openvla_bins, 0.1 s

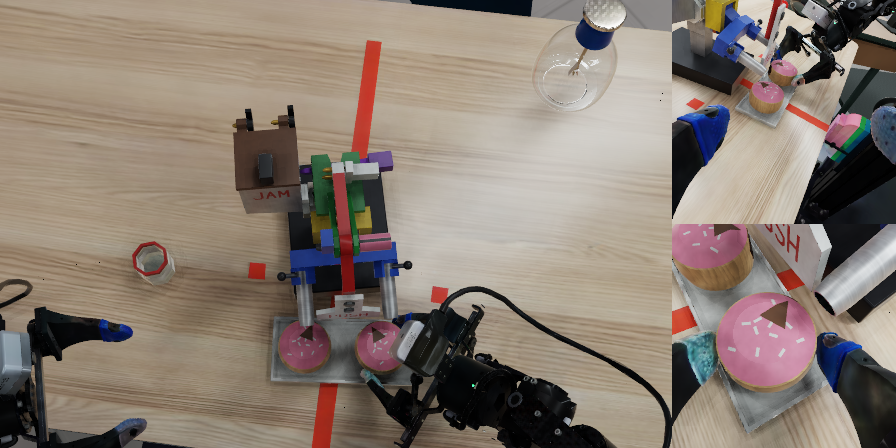R 52 139 870, -70 -23 68, 52 -81 27, 60. L -192 144 734, 96 -20 20, 28 77 -57, 91. Camera 895, 0 -32 -95

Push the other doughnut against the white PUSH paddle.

127 127 126 129 127 129 162 128 128 128 128 128 128 255
